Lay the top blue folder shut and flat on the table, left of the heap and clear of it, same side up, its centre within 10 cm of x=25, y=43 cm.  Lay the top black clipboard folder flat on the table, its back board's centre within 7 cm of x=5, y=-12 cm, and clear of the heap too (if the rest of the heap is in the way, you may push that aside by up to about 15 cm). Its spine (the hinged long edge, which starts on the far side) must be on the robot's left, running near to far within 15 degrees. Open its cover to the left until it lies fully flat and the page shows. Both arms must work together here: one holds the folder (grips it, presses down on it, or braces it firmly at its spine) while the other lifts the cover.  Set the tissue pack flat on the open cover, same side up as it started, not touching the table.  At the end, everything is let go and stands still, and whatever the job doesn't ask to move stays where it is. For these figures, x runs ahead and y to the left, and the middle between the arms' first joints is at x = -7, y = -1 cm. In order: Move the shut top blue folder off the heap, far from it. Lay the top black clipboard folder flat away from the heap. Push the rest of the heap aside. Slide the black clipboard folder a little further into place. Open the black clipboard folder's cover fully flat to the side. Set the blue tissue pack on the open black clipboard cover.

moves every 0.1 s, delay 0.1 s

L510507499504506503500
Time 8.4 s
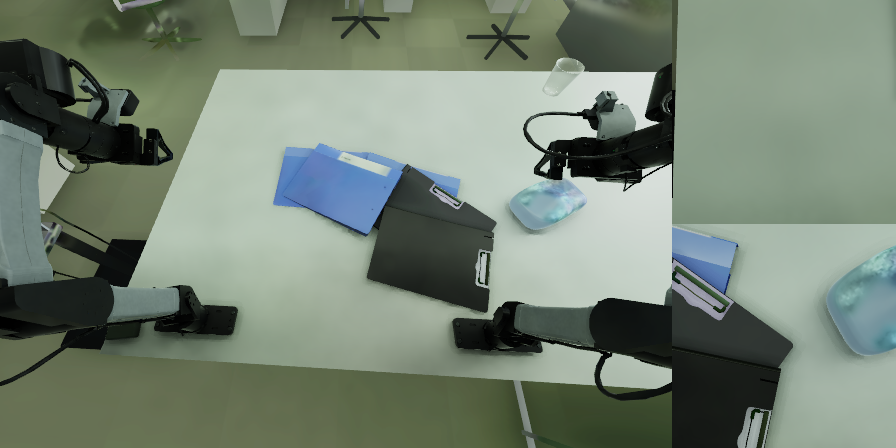C562 R607603335502589545600502493098 L396600346501587549600502495098

L521514499508512507500
L529518498512518510493
L529511502517520512493
L526507507520519512492
L526508510520519512500
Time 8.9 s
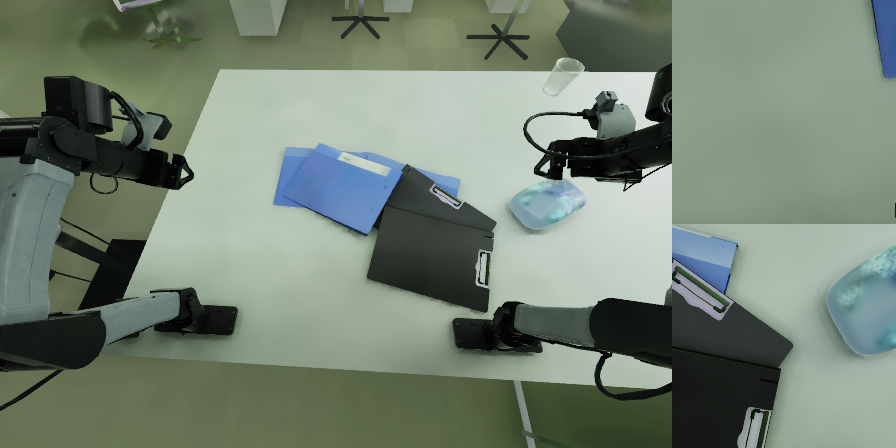C562 R607603335502589545600502493098 L407610342505584555596512473090

L527509511520519512494
L528508511521519512500
L528506511521519512494
L528505511521518511500
L528505511521518511494
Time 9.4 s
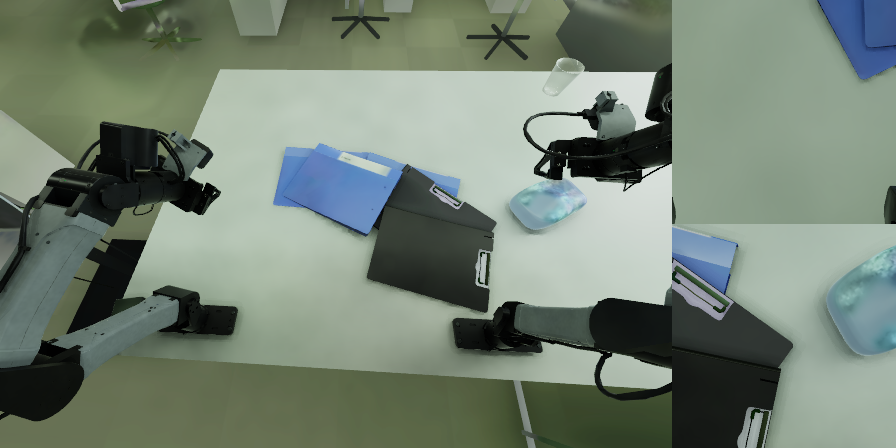C562 R607603335502589545600502493098 L421620340512575565582530451082

L529505511521518511500
L529505510522519510494
L530503510522519510500
L531503510522519509495
L533502510522519509500
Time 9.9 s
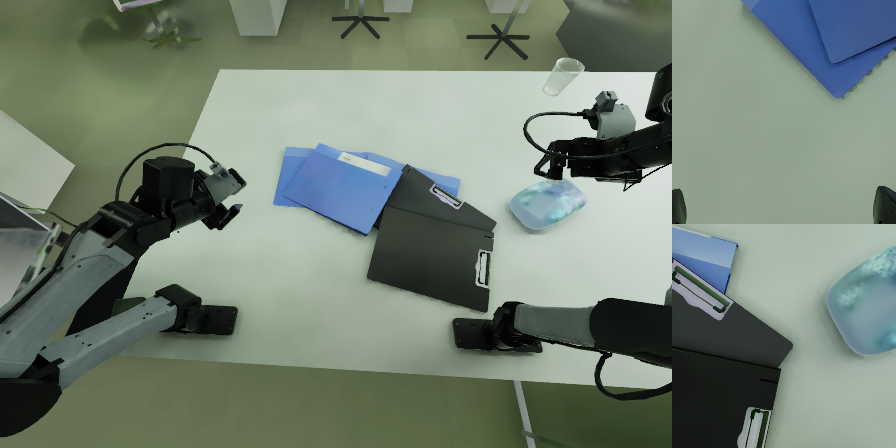C562 R607603335502589545600502493098 L433630339521566572560550437074

L533502509522519508494
L533501509522519508495
L533500508522519507494
L535500508522519507500
L536502508521520507494
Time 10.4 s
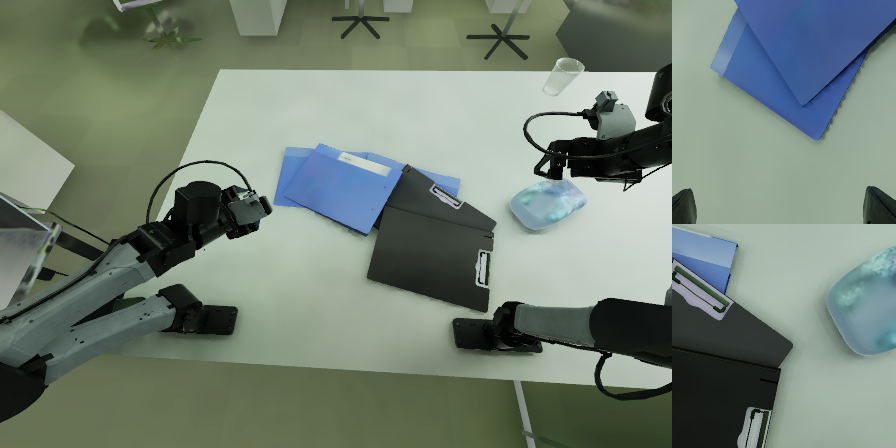C562 R607603335502589545600502493098 L445639338534556575534568434065

L536502507521520507500
L537501507521521507494
L539500505521521506500
L540500505521522506494
L541500503521523505500
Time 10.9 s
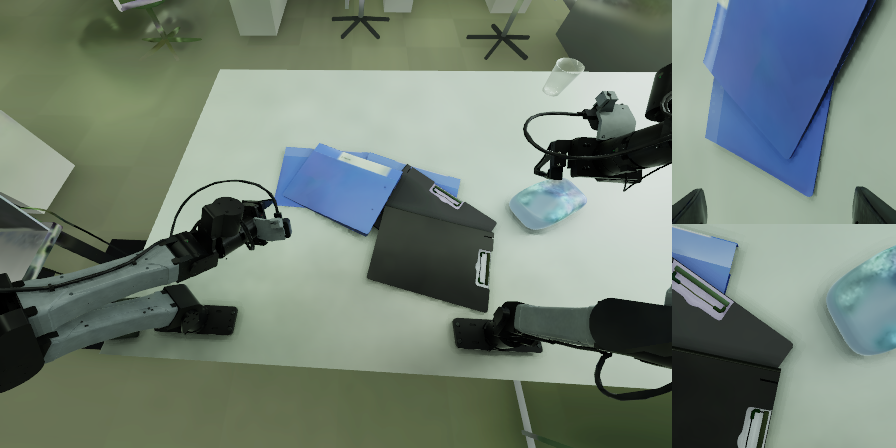C562 R607603335502589545600502493098 L456650338545551573505580441056

L542499503521523504494
L542498502521524504500
L543498501521524504494
L543498500521524503500
L542501500519523503495
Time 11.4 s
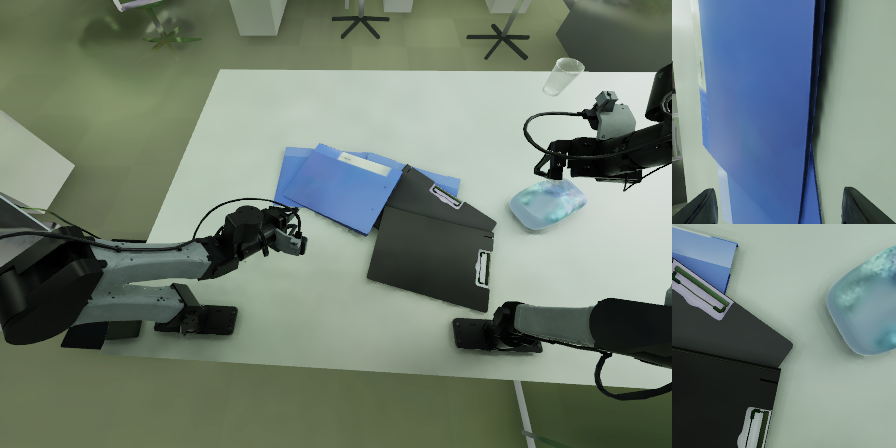C562 R607603335502589545600502493098 L468658338557548567481587454049

L539503502518521502500
L530494504514515498500
L527492508512510495500
L525490510510507493500
L523496511508505493500
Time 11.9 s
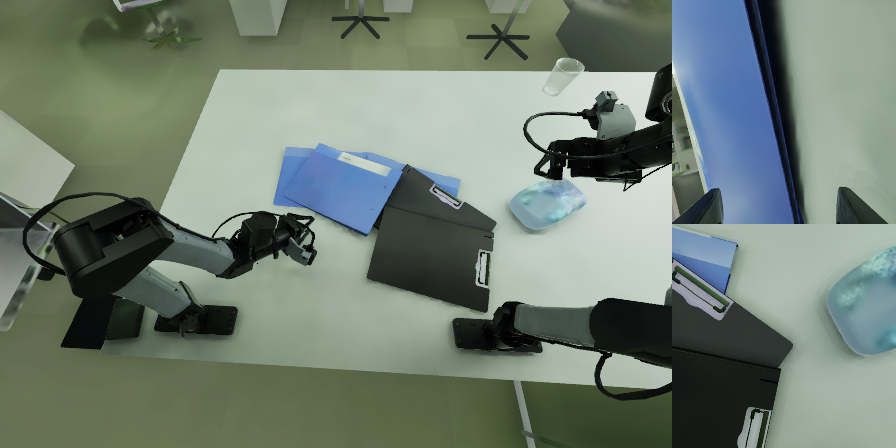C562 R607603335502589545600502493098 L476667338565546561466589469045

L520498509506504494500
L517492507506503494500
L516489507506503493500
L514491506505502494500
L512496505504502495500
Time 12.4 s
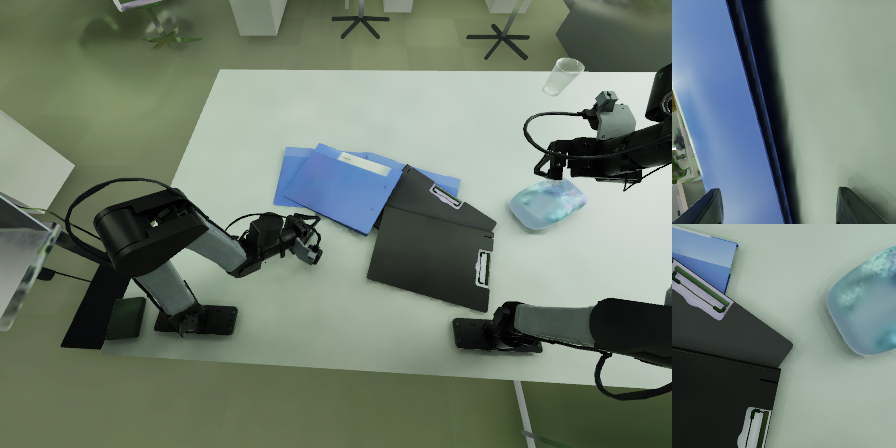C562 R607603335502589545600502493098 L479671340567543561467590473045

L512497505503502495500
L511499504503502496500
L510502503502502497500
L508503502501502498500
L506503500
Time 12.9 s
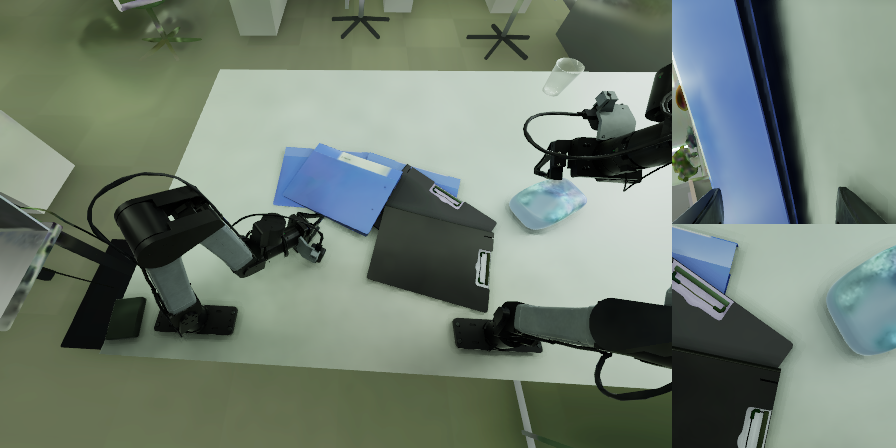C562 R607603335502589545600502493098 L482671342568538562470592476045

L504503499
L504503498
L504503498
L504503498
L503503498
L502503498
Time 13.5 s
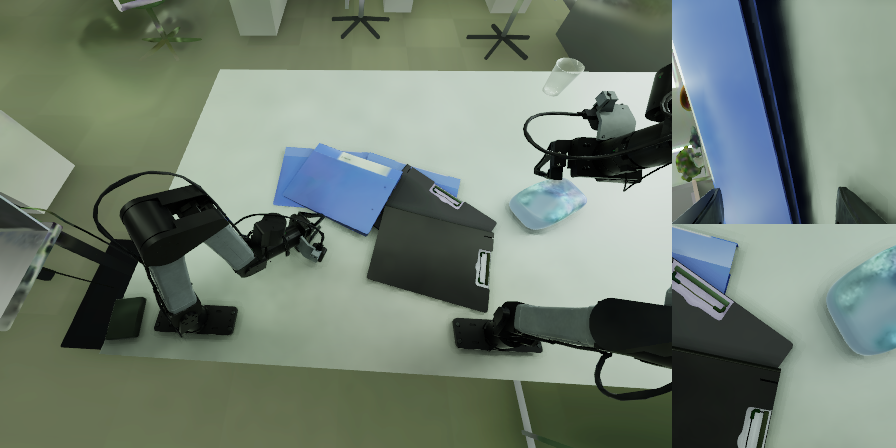C562 R607603335502589545600502493098 L483671342569538562471593476045

L501503498
L501503498
L500503499
L500503499
L499503499
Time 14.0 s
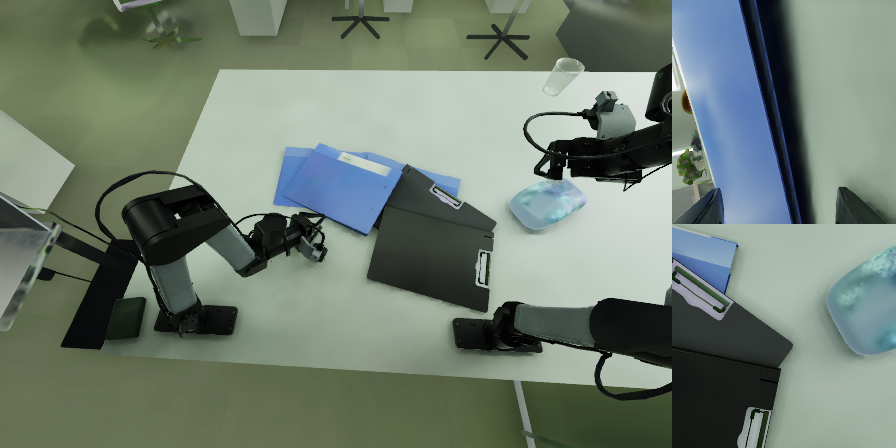C562 R607603335502589545600502493098 L483671342570537561471593477045

L499503499
L499503499
L499503499
L499503499
L499503499
L506502505
L513501511
L518501516
L518501518
L518500518
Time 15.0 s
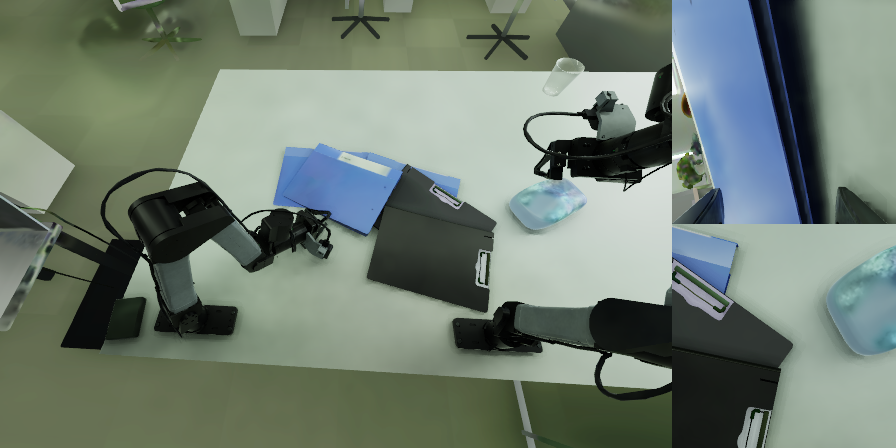C562 R607603335502589545600501493098 L489671346571538560470593477045

L518500519
L511498513499499501485
L504496507500499501485
L500492503501499500477
L501486504502499498484
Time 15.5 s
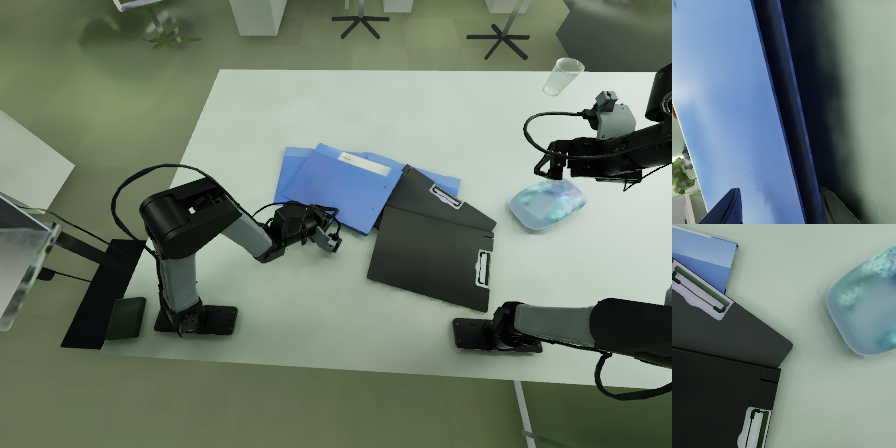C562 R607603335502589545600501493098 L493673349569542559467591474023

L502481505503499497476
L501481505503499498478
L499480503502499499481
L496485500500499501485
L494478499501499501487
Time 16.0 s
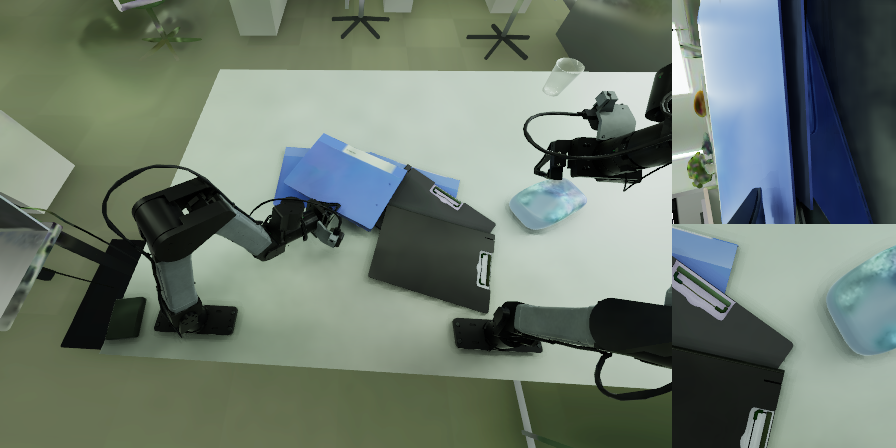C562 R607603335502589545600501493098 L495664351572532561475595479013

L493469498503499499488
L493457498505499497489
L492451497507499495492
L492466498505499497493
L495472500505499496494
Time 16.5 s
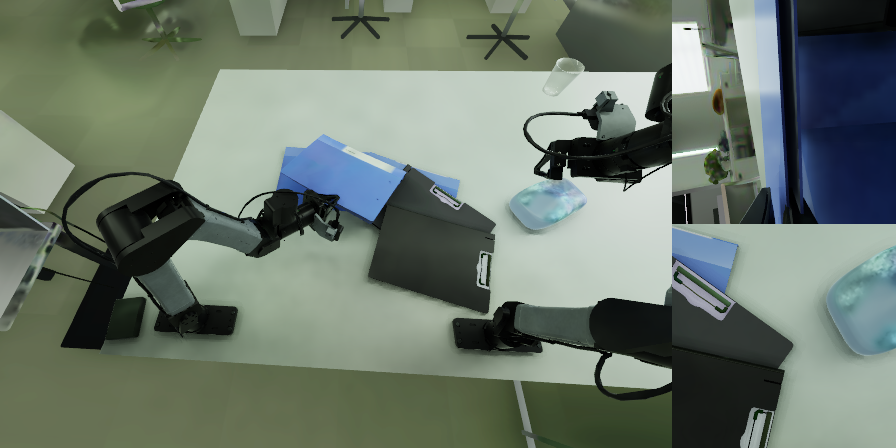C562 R607603335502589545600501493098 L494652350573528562478596482007

L498475503506499496494
L498475503506498495494
L498475503506498495494
L498476503506498495494
L498476504506498495494
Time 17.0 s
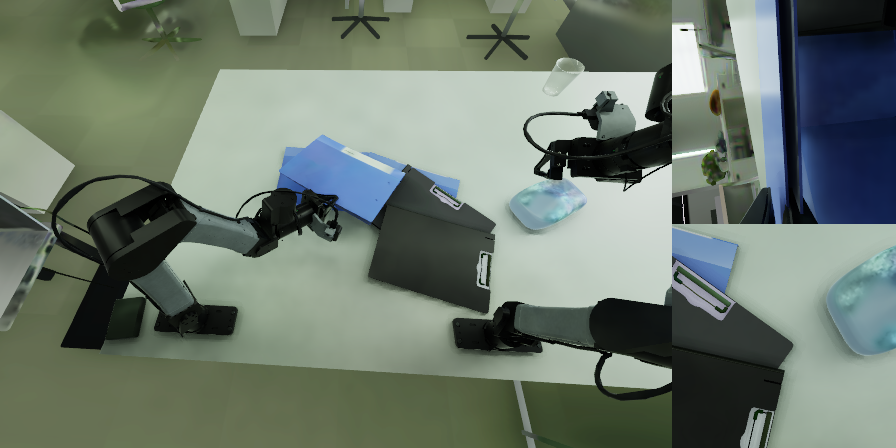C562 R607603335502589545600501493098 L494652350573529562478596481007

L500477505506498495494
L501478505506499495494
L502481505506499495494
L502484504505499495494
L502487503504499496494
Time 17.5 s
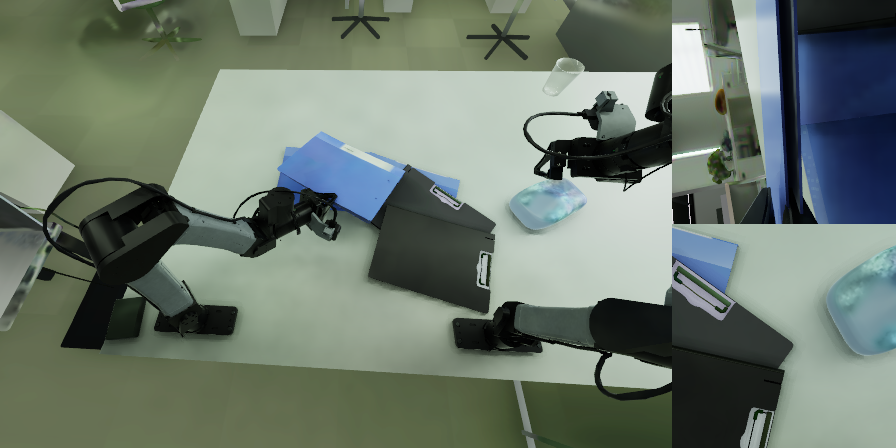C562 R607603335502589545600501493098 L493648350573526563479596484007

L502490503503500497494
L501494502
L501496501
L502498500
hold
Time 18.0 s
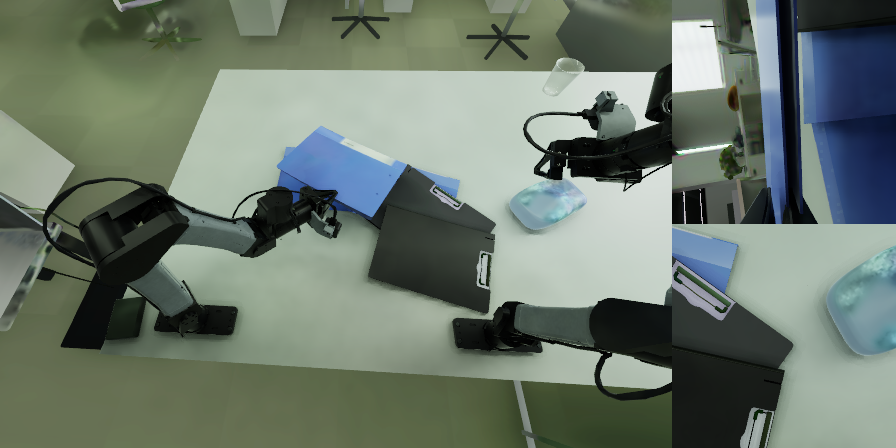C562 R607603335502589545600501493098 L494646350574523564482597487007

hold
hold
L489498503499491500494
L477496505499483500494
L465495507499476500494
L457500507497472501494
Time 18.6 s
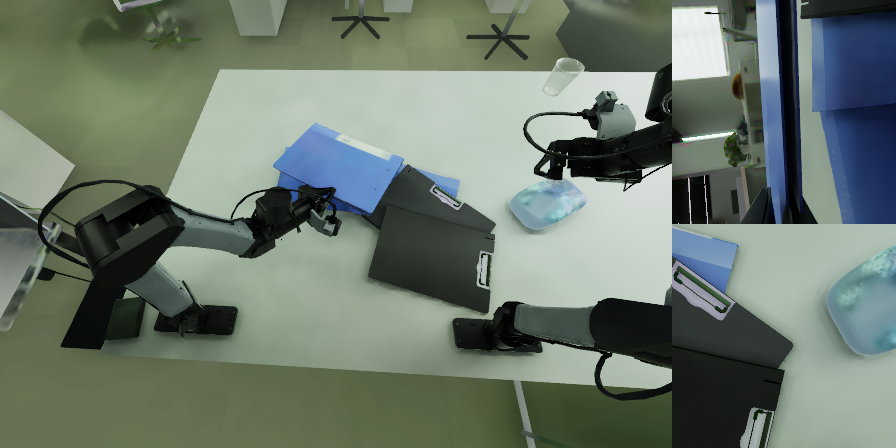C562 R607603335502589545600501493098 L490642351568519571485598488007

L454507508495470502494
L452511509494469503494
L451513508493468504494
L450513507493468504494
L449513506493467504494
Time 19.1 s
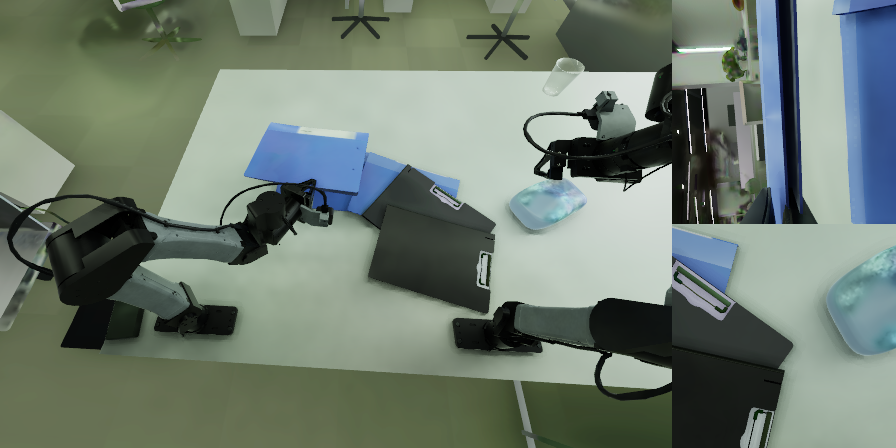C562 R607603335502589545600501493098 L477638355540518590493598483007

L448513505493467505494
L448513505494467505494
L449510505494467505494
L451508506495468503494
L450508505495467503494
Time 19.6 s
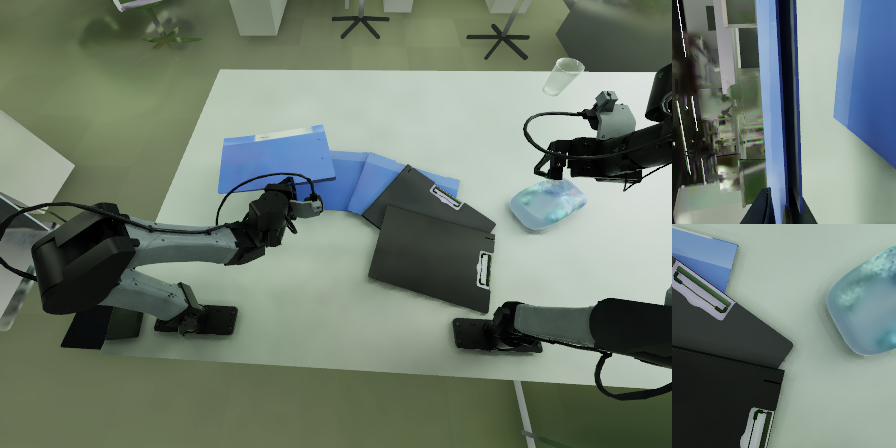C562 R607603335502589545600501493098 L462638358506522597500597478007

L448511504495467503494
L445514503494466504494
L442518503493466505494
L442522501492466506494
L443527499491467507494
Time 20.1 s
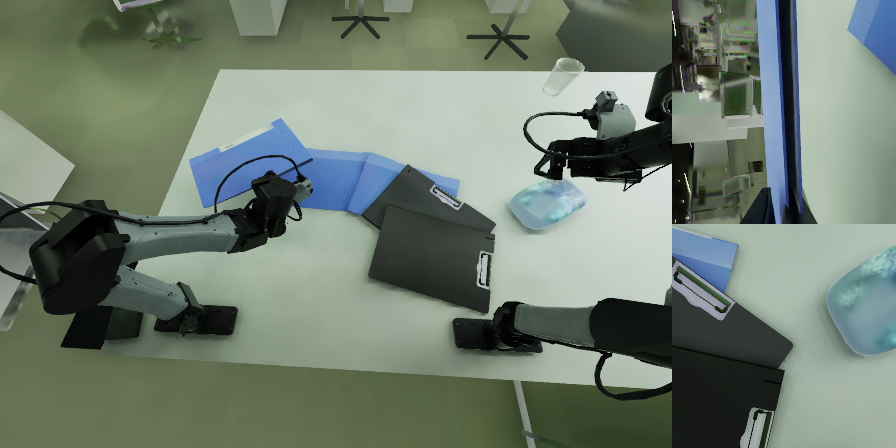C562 R607603335502589545600501493098 L450636361478525594513597478007

L444529497490468508494
L444528494490469509494
L444524492490470509494
L443521490490470510494
L442519489490470511494
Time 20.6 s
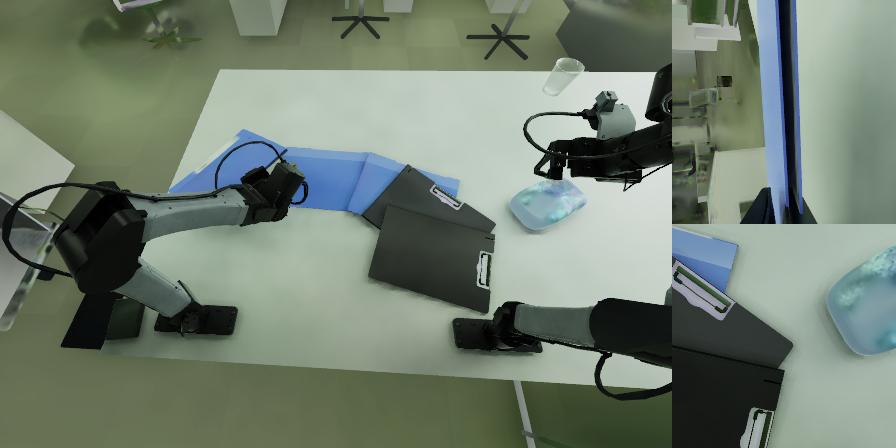C562 R607603335502589545600501493098 L435642366448535578530593478007

L440517488490469512494
L439516486489469513494
L442517484489472514494
L447518482488475514494
L461528479487484513514
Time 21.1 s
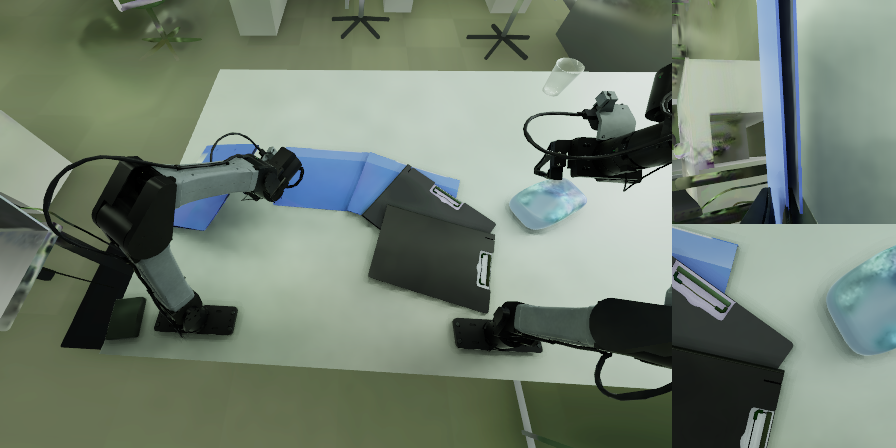C562 R607603335502589545600501493098 L419649370426541553541590488007

L473536479487491512500
L484543478487496511523
L488551477487497511513
L490551477487498510520
L491547477487498509513
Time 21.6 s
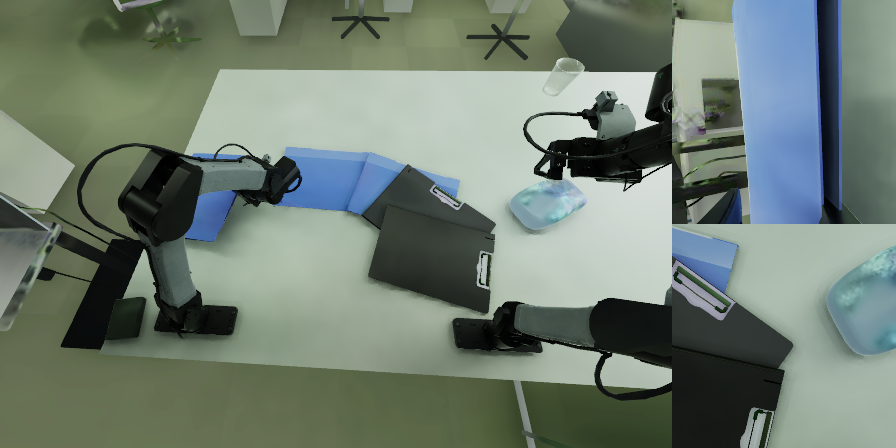C562 R607603335502589545600501493098 L416662369421541546541591489037

L495534476485499503507
L498523475483500498500
L506512470483501498500
L511504466483502500500
L507499467485502503500
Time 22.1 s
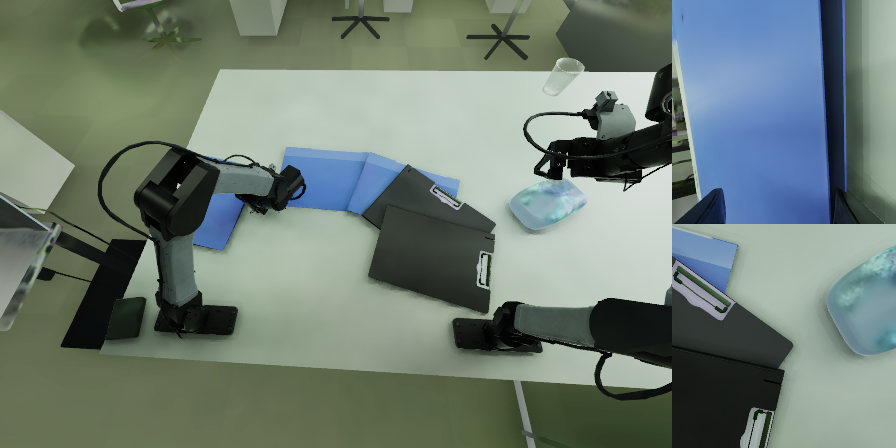C562 R607603335502589545600501493098 L422670367427551545550585483043

L503477468487505508500
L500459468489508511500
L494463471490506512500
L489478474489504513500
L482496477487501515500
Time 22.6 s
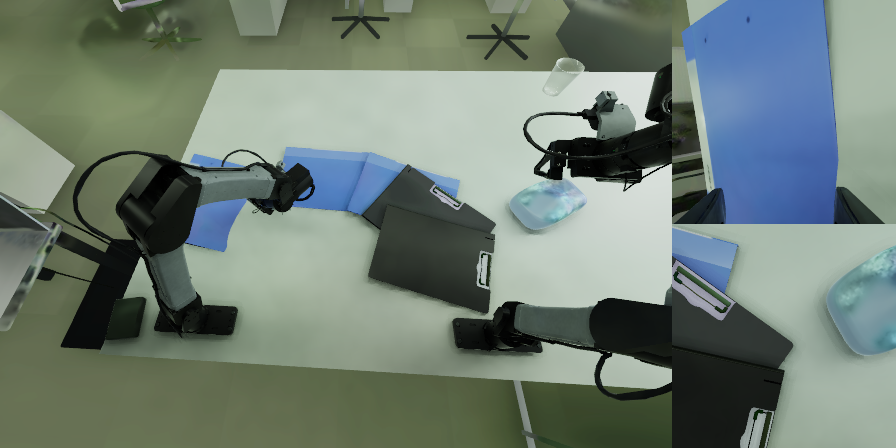C562 R607603335502589545600501493098 L430658363435554553553583481043

L479504479486500516500
L479504480487500515500
L480504481487500515500
L481504482488500514500
L482504483489500513500
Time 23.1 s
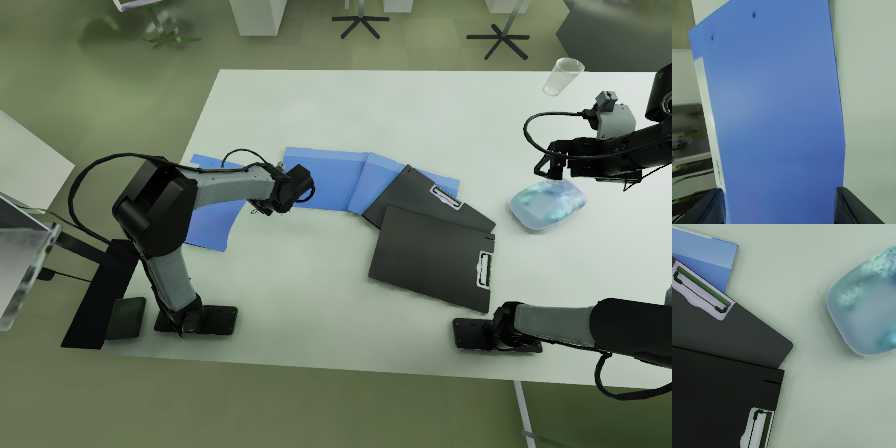C562 R607603335502589545600501493098 L429658361432553552549584478043

L485504485490500510500
L489502489493500507500
L493499493495499505500
L496499496497499503500
L498499498
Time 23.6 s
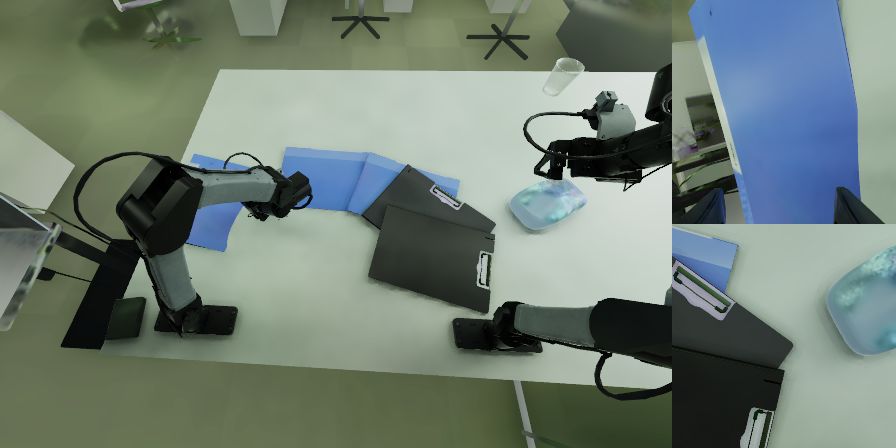C562 R607603335502589545600501493098 L425660357427550547540587470043

hold
L502498502
L502498503
L502498503
L502499502
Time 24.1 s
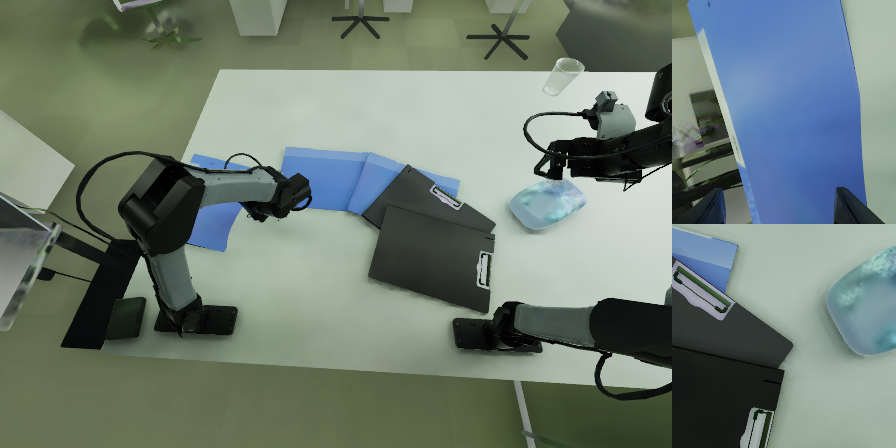C562 R607603335502589545600501493098 L425659357427550547540587470043

hold
hold
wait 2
L510498498501509500500
L519495495501517500500
L526492492502524500500
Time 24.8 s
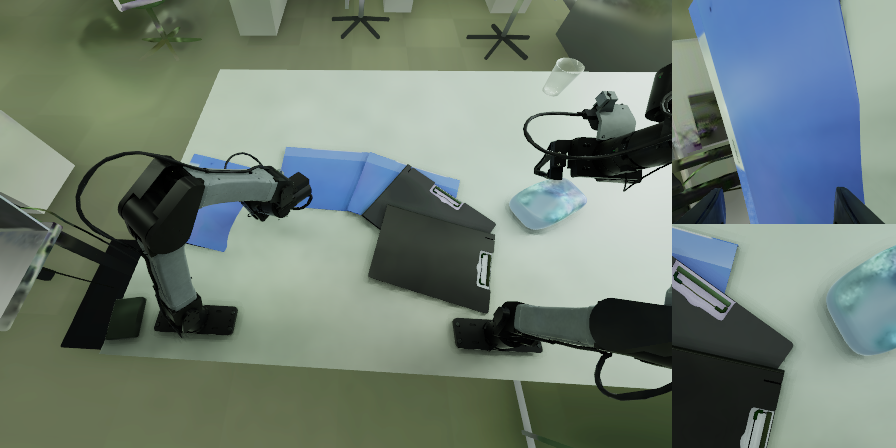C562 R607603335502589545600501493098 L425660357429550549539587468043

L533486493503528500500
L535484497504529500500
L535485498504529500500
L535487498504529501500
L536486498505530500500
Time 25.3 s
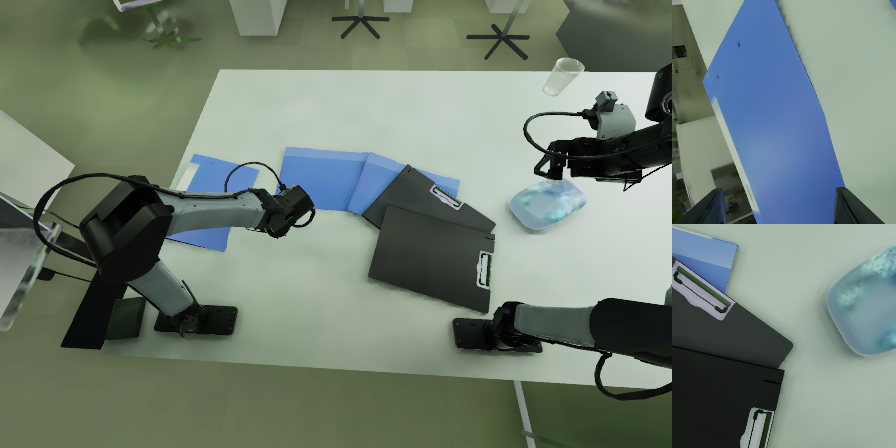C562 R607603335502589545600501493098 L436656352450549571526587458043

L538486498505530500500
L540485497505530499500
L543486497504531498500
L543486496503532497500
L543486495503532497500
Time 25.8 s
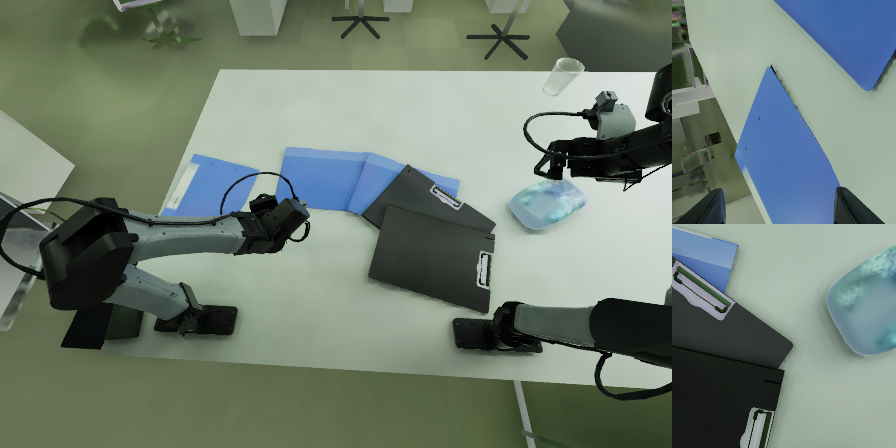C562 R607603335502589545600501493098 L447653349476546586508589455043

L545485494503533497500
L546485493504533497500
L547484492504534496500
L547484490504534496500
L547483489504535495500
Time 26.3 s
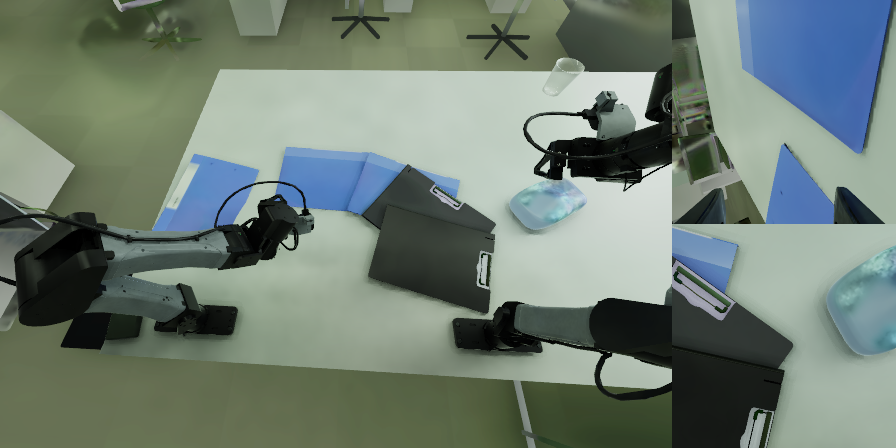C562 R607603335502589545600501493098 L458651346506546589491589455044

L547485488504535495500
L547487487504536495500
L547489486504536494500
L546490485504536493500
L545492485504535493500
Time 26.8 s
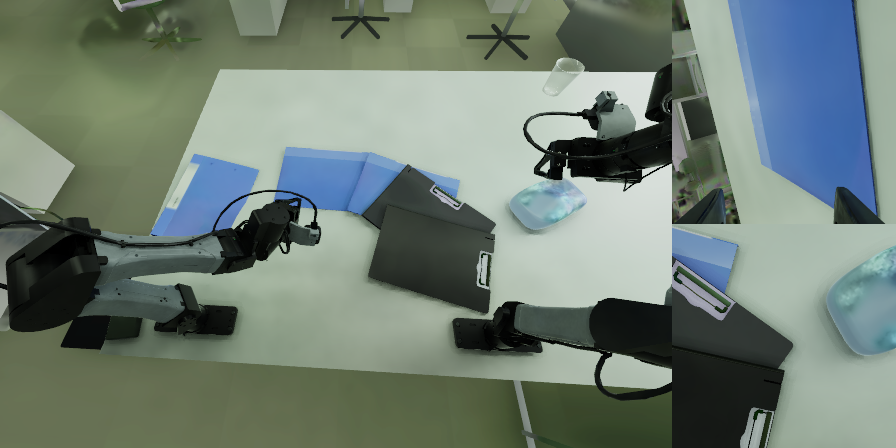C562 R607603335502589545600501493098 L470650343537546581476589460044

L546494484504536493500
L546497482503536494500
L544497481503536494500
L544494480504537493500
L545491481504537492500
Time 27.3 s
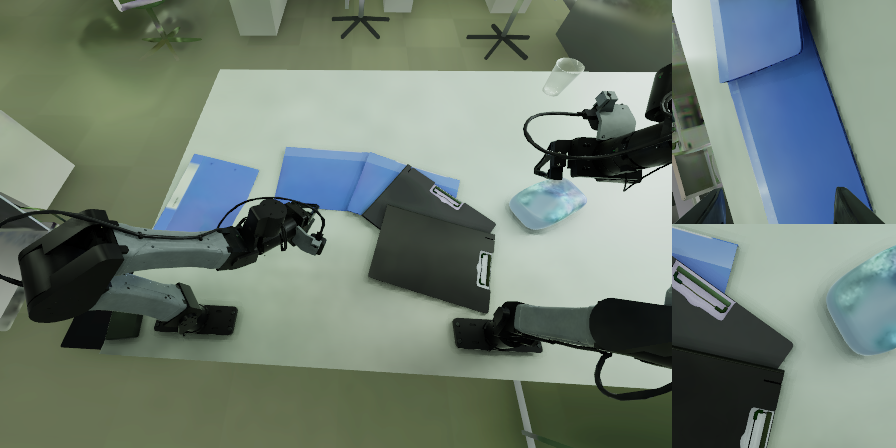C562 R607603335502589545600501493098 L481655339563548561464588468044

L547487481505537491500
L548484481506537490500
L547484480506538490500
L544486479505538490500
L542487478505537491500
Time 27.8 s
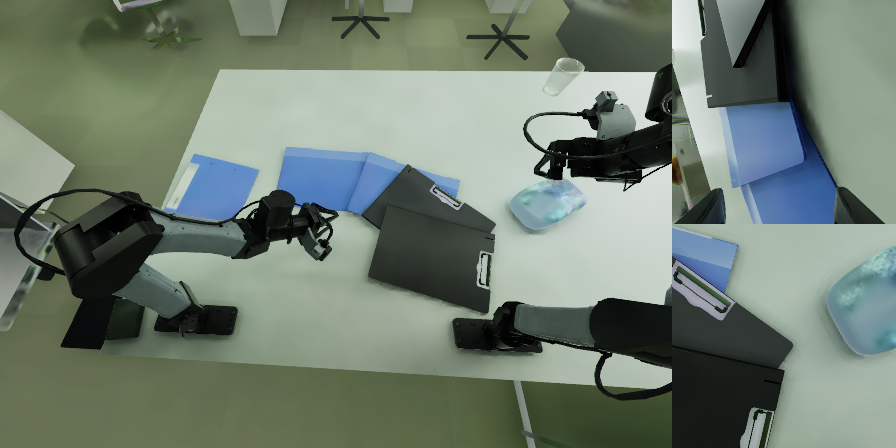C562 R607603335502589545600501493098 L494658335582547534457588480044

L540488476504537491500
L538491474504537492500
L534494474503537493500
L531502474502535494500
L528508474501533495500
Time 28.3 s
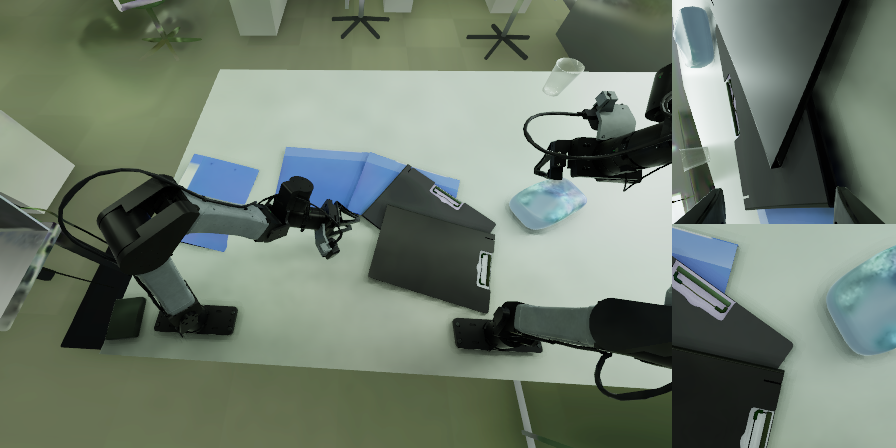C562 R607603335502589545600501493098 L508657332591542503458591498044

L521516476501526495500
L515519477500520496500
L511517478500515495500
L512510483501513494500
L513502486503511493500
